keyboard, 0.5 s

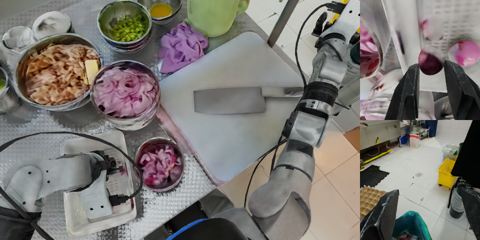R 417 464 472, 43 18 88, 90 0 -44, 62. L -165 520 94, 0 97 24, -98 5 -20, 22. Camera 618, 0 93 37, 100 0 0

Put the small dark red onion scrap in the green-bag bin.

L> d1 r6 x7
